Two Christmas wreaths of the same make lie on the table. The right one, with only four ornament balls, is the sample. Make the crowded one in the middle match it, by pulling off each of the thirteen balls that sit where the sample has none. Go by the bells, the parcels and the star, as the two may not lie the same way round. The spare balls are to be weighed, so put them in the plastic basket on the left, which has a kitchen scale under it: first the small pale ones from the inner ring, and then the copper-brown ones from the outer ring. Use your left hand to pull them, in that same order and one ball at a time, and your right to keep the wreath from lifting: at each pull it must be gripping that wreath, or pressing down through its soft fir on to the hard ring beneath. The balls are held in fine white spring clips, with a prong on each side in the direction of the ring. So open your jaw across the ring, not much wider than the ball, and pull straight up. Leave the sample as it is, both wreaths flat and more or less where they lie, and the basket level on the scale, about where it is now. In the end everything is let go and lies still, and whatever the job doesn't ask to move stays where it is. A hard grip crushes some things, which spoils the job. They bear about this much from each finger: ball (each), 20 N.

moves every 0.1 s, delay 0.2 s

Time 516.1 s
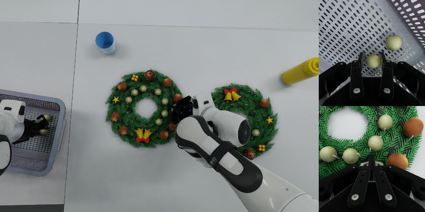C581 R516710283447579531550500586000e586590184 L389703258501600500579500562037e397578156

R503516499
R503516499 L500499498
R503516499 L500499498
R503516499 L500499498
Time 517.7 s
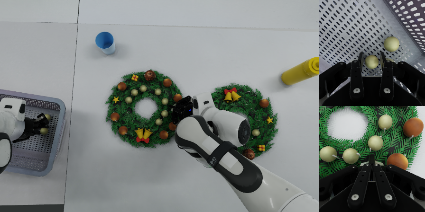C581 R516710283447579531550500586000e586590184 L389702259500600499578500562037e397578156

R503516499 L516430503501497500500
R503516499 L528425507502496500500
R503516499 L547434513502496500500
R503516499 L561445518501496500500
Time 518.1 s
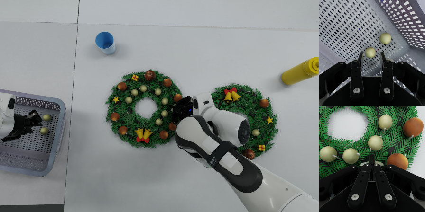C581 R516710283447579531550500586000e586590184 L390687260500600498577501564037e398577151

R503516499 L574464523500496499500
R503516499 L581477527500496498500
R503516499 L584491531499496497500
R503516499 L585501534499496497500
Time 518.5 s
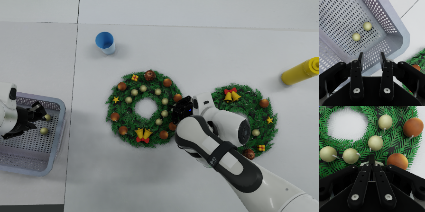C581 R516710283447579531550500586000e586590184 L406669264497600501574502568037e401577147

R503516499 L585510536498496496500
R503516499 L585515537498496497500
R503516499 L584519537497496497500
R503516499 L583521537498497498500
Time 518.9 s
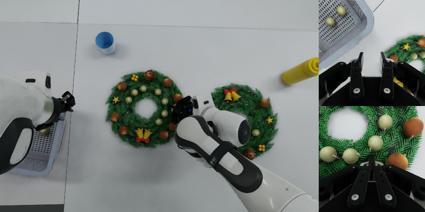C581 R516710283447579531550500586000e586590184 L430667272498600502570500571037e403578156

R503516499 L583524537498497498500
R503516499 L583526536498497498500
R503516499 L583529535498496499500
R503516499 L583532535498496499500
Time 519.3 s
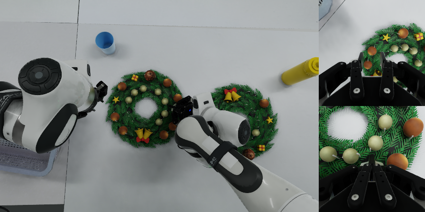C581 R516710283447579531550500586000e586590184 L453671280499600501567500574037e407582171

R503516499 L582535534498496499500
R503516499 L582538534498496498500
R503516499 L580543533498497499500
R503516499 L578546532498497499500
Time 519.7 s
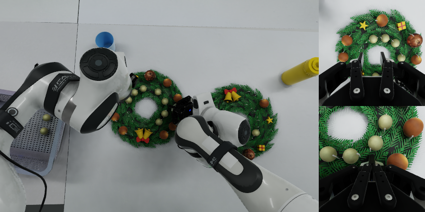C581 R516710283447579531550500586000e586590184 L476679288499600501563500578037e413590187

R503516499 L566550527499497499500
R503516499 L554553523499497499500
R503516499 L535550516
R503516499 L521544511
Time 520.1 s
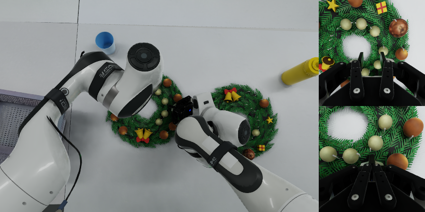C581 R516710283447579531550500586000e586590184 L495691295499600500560500580037e423604200

R503516499 L513535508
R503516499 L511529506
R503516499 L510524504
R503516499 L511522503
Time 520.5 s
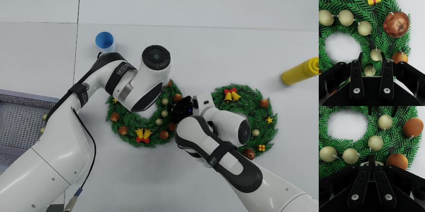C581 R516710283447579531550500586000e586590184 L500703297499600498558503582037e427612206

R503516499 L511518502
R503516499 L510516500
R503516499 L509514500
R503516499 L509512499
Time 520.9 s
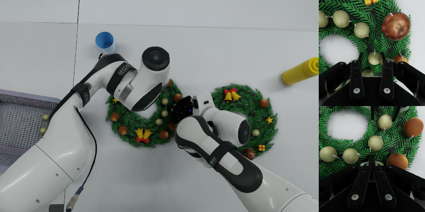C581 R516710283447579531550500586000e586590184 L500706298499600498558502582037e428614207

R503516499 L509512499
R503516499 L509512499
R503516499 L508511499
R503516499 L506507499
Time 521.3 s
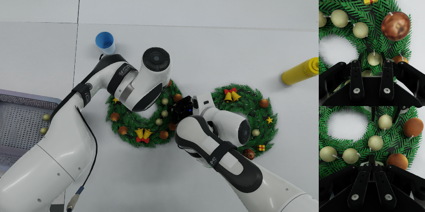C581 R516710283447579531550500586000e586590184 L500707299499600499558501581037e428614207

R503516499 L503502500
R503516499
R503516499 L498496500
R503516499 L498496500
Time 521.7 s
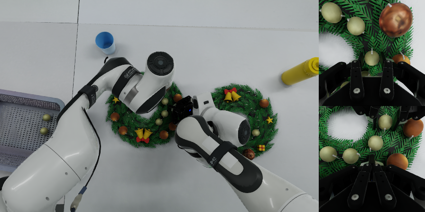C581 R516710283447579531550500586000e586590184 L503710298499600500559501581037e430616207

R503516499 L499496499
R503516499 L499496499
R503516499 L499497499
R503516499 L499497499
R503516499 L499498498
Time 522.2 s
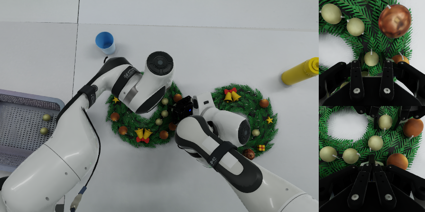C581 R516710283447579531550500586000e586590184 L502710299499600500559500581037e430616207

R503516499 L499499498
R503516499 L500500497
R503516499 L500501497
R503516499 L500501497
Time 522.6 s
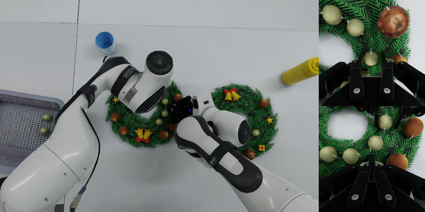C581 R516710283447579531550500586000e586590184 L502709299500600500559500581037e429615207

R503516499 L500501497499500500490
R503516499 L500501497499500500490
R503516499 L500501497499500500491
R503516499 L501501498
R503516499 L501501498
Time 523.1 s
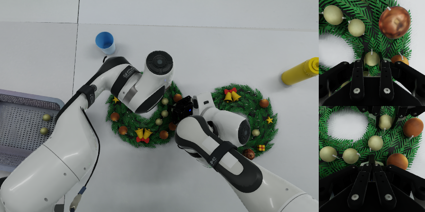C581 R516710283447579531550500586000e586590184 L502709299499600500559500581028e429615207

R503516499 L501501498
R503516499 L501501498
R503516499 L501501498
R503516499 L501501498
R503516499 L501501498
R503516499 L501498498
R503516499 L501496498
R503516499 L501491498
R503516499 L501487498
R503516499 L500478498
R503516499 L500469499
R503516499 L499457500
R503516499 L500448502
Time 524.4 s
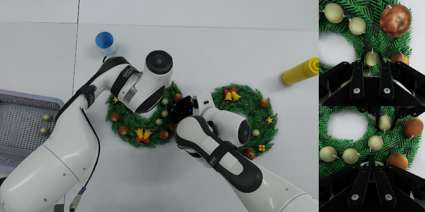C581 R516710283447579531550500586000e586590184 L502708298500600499558501581028e429614207

R503516499 L500459504
R503516499 L499474506
R503516499 L499489508
R503516499 L500497508
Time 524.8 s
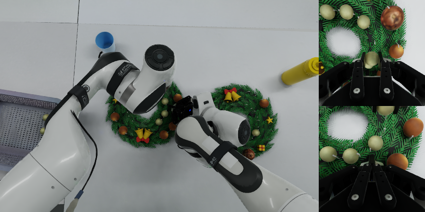C581 R516710283447579531550500586000e586590184 L502696296500600499558501581028e428611204

R503516499 L500499508
R503516499 L500499508
R503516499 L500499509
R503516499 L501500508
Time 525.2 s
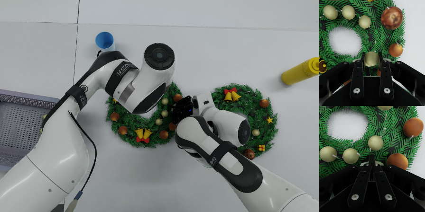C581 R516710283447579531550500586000e586590184 L502695296500600499558501581028e428610204

R503516499 L501501507
R503516499 L501502505
R503516499 L500502503
R503516499
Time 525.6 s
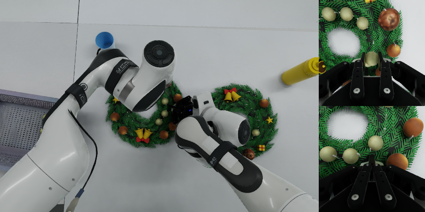C581 R516710283447579531550500586000e586590184 L502694298500600499559501581028e429611204

R503516499
R503516499 L499498499
R503516499 L499498499
R503516499 L499498499
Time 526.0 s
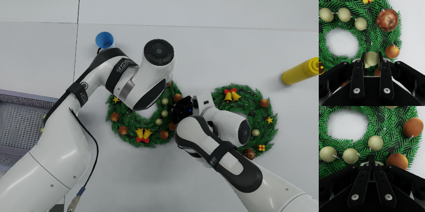C581 R516710283447579531550500586000e586590184 L503695299500600499559501581028e429612205

R503516499 L499499499
R503516499 L499499499
R503516499 L498499499
R503516499 L498499500
R503516499 L498498500
R503516499 L498498500
R503516499 L498498499
R503516499 L498499499
R503516499
R503516499
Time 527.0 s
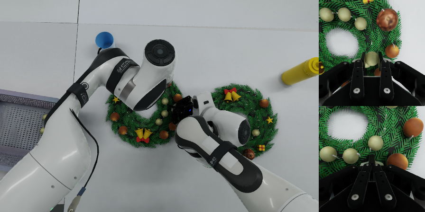C581 R516710283447579531550500586000e586590184 L503695299500600499559501581028e429612205

R503516499
R503516499
R503516499 L495493497500502500500
R503516499 L491485495500503500500
R503516499 L476474488500507500500
R503516499 L461466482500510500500
R503516499 L444462473499512499500
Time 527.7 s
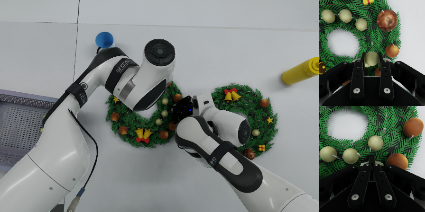C581 R516710283447579531550500586000e586590184 L502693298499600500560500580028e428610204

R503516499 L433461465499513499500
R503516499 L429465458498514498500
R503516499 L429469454498514497500
R503516499 L430475454499515496500
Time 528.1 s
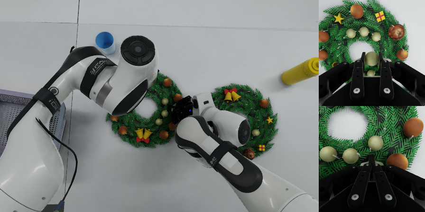C581 R516710283447579531550500586000e586590184 L486681295496600501569502572028e420599196

R503516499 L432479455500515495500
R503516499 L432483456500515495500
R503516499 L432485457501514495500
R503516499 L431488459501514496500
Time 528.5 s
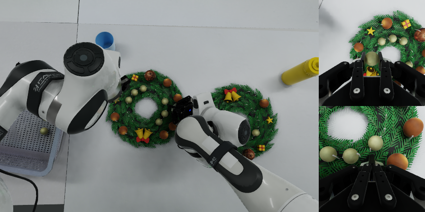C581 R516710283447579531550500586000e586590184 L462672284496600499579504561028e410586180

R503516499 L431489460502514496500
R503516499 L432493461502514495500
R503516499 L433495462502514495500
R503516499 L433500463503515495500
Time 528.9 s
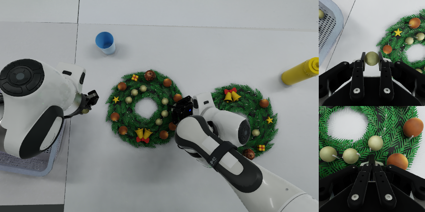C581 R516710283447579531550500586000e586590184 L439668273495600497587505548028e404579163

R503516499 L434503464503515495500
R503516499 L436511465503515495500
R503516499 L437517467503514495500
R503516499 L442529470504514496500
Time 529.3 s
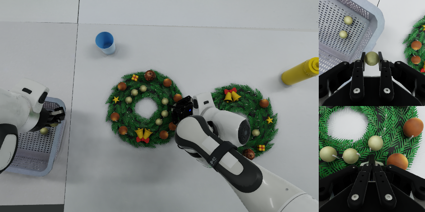C581 R516710283447579531550500586000e586590184 L415668262496600497594505534028e401577148

R503516499 L445539473504515496500
R503516499 L456551479504515497500
R503516499 L465558484504514498500
R503516499 L479557492504512500500
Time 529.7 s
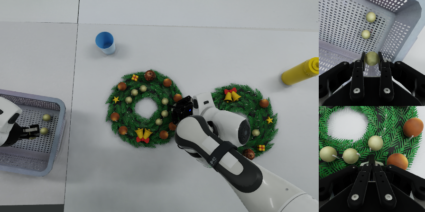C581 R516710283447579531550500586000e586590184 L395676252499600497598502520028e398577139

R503516499 L488552499503510501500
R503516499 L494542505503507501500
R503516499 L496535510502505501500
R503516499 L496527512502503501500
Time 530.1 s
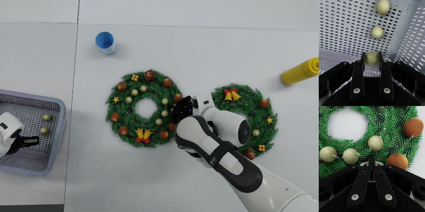C581 R516710283447579531550500586000e586590184 L389693246501600498600499509028e397577139

R503516499 L496522512
R503516499 L496515512502501501509
R503516499 L496509511502501501509
R503516499 L496505511502501501509
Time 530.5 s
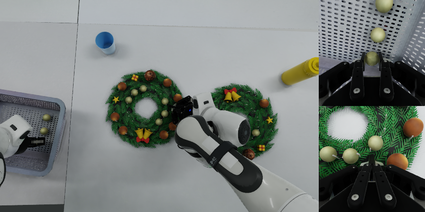C581 R516710283447579531550500586000e586590184 L389701246501600498600500507028e397577144

R503516499 L496503511
R503516499 L496502511
R503516499 L496502511
R503516499 L497502510
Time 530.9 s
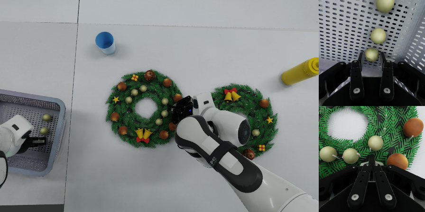C581 R516710283447579531550500586000e586590184 L389702247500600498600500507037e397577145

R503516499 L497502507
R503516499 L497501505
R503516499 L498499504
R503516499 L499498503
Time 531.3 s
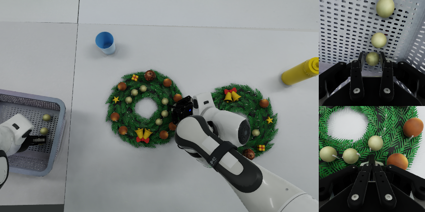C581 R516710283447579531550500586000e586590184 L388703248500600500600500506037e397577146

R503516499 L500498502
R503516499 L501498501
R503516499
R503516499
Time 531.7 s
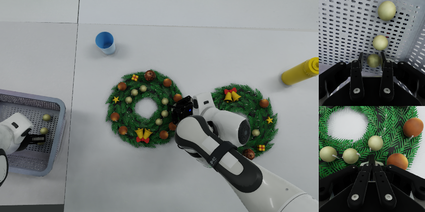C581 R516710283447579531550500586000e586590184 L387703249500600500600500506037e397577147

R503516499 L501500498
R503516499 L501500498
R503516499 L500500498
R503516499 L500500498
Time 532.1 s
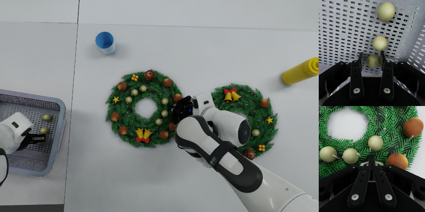C581 R516710283447579531550500586000e586590184 L388703250500600500600500506037e397577147

R503516499
R503516499
R503516499
R503516499
R503516499
R503516499 L501489500
R503516499 L501479500
R503516499 L502459501501501500500
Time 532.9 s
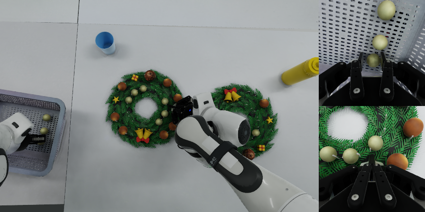C581 R516710283447579531550500586000e586590184 L387703249500600499600500506037e397577147

R503516499 L503442501501503500500
R503516499 L514427503502506500500
R503516499 L523420506502508500500
R503516499 L542429514503509500500
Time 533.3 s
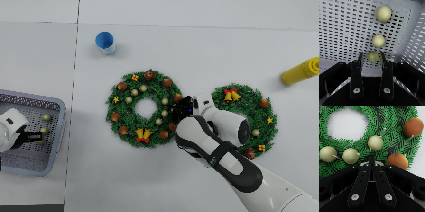C581 R516710283447579531550500586000e586590184 L388694251500600498600501505037e397577145

R503516499 L557442521502510499500
R503516499 L570464528501510498500
R503516499 L578481533500509497500
R503516499 L582499537499508497500
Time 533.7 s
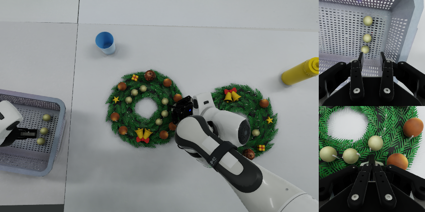C581 R516710283447579531550500586000e586590184 L397673255497600500600503495037e399577139

R503516499 L584511540498507496500
R503516499 L584520541498507496500
R503516499 L583525543498507496500
R503516499 L581529544499507496500
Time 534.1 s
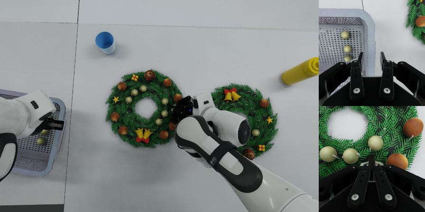C581 R516710283447579531550500586000e586590184 L419670263496600501599504484037e401577148

R503516499 L580531544500506496500
R503516499 L577534543501507497500
R503516499 L575536543501507498500
R503516499 L572540542501507499500
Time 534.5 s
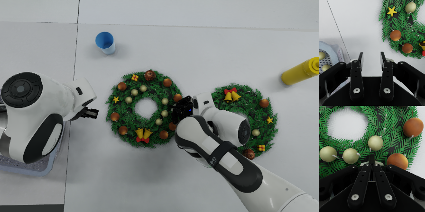C581 R516710283447579531550500586000e586590184 L442678273498600499597501476037e404580165

R503516499 L570542541501507499500
R503516499 L560545536502506499500
R503516499 L551546531502505499500
R503516499 L534542522502503499500
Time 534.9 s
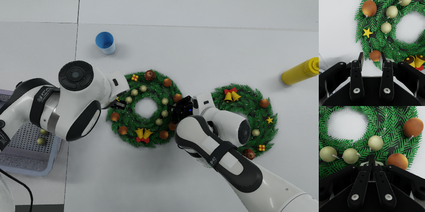C581 R516710283447579531550500586000e586590184 L461689283499600498595500467037e410586181

R503516499 L521537515
R503516499 L512529510
R503516499 L508523507
R503516499 L506518505503499500500
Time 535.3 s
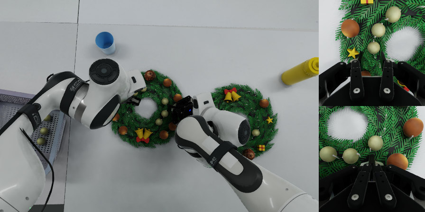C581 R516710283447579531550500586000e586590184 L470702288500600497593499463037e414594192

R503516499 L506516504503499500500
R503516499 L505511503503499500500
R503516499 L505508503503499500500
R503516499 L505504502503499500500
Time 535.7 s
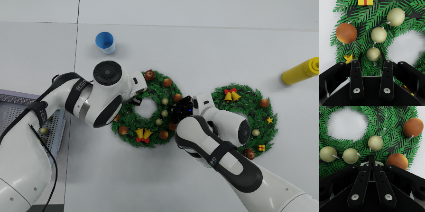C581 R516710283447579531550500586000e586590184 L471708289500600497593499463037e414596195

R503516499 L505502502503499500500
R503516499 L505502502503499500500
R503516499 L505502502503499500500
R503516499 L504502501
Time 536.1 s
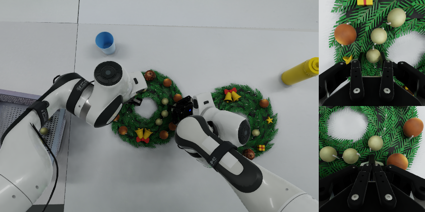C581 R516710283447579531550500586000e586590184 L471709289500600497593499463037e415596196

R503516499 L502503500
R503516499 L500502499
R503516499 L498502499
R503516499 L498500499
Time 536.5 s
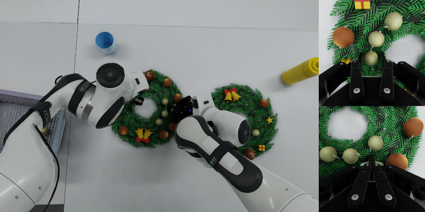C581 R516710283447579531550500586000e586590184 L472709290500600500593500463037e415596195

R503516499
R503516499
R503516499
R503516499
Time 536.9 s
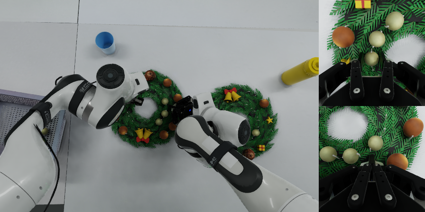C581 R516710283447579531550500586000e586590184 L472710290500600500593500464037e416596195

R503516499
R503516499
R503516499
R503516499
R503516499 L499499499500500500490
R503516499 L500499499500500500490
R503516499 L500499499500500500491
R503516499
R503516499
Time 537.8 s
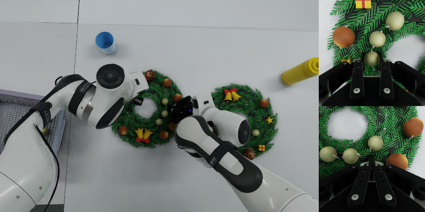C581 R516710283447579531550500586000e586590184 L472710290500600500593500464028e416596195

R503516499
R503516499
R503516499
R503516499
R503516499
R503516499 L500496499
R503516499 L500494499
R503516499 L500489499
R503516499 L500486499
R503516499 L500478499
R503516499 L499472499
R503516499 L499463497
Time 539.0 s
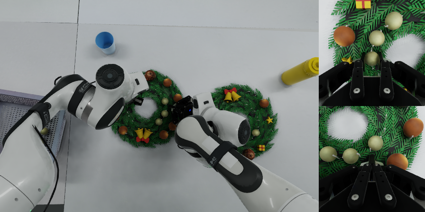C581 R516710283447579531550500586000e586590184 L472708290500600501593500463028e415595194

R503516499 L499458497
R503516499 L500469499
R503516499 L502481500497499499500
R503516499 L503495501496499498500
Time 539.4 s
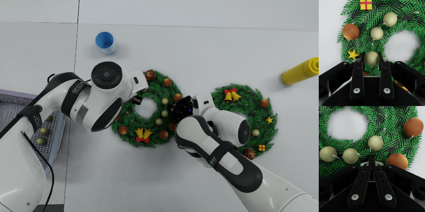C581 R516710283447579531550500586000e586590184 L471697289499600503593502463028e414592190

R503516499 L504502501496499498500
R503516499 L504504502496499498500
R503516499 L504504502496499498500
R503516499 L505503503497499498500
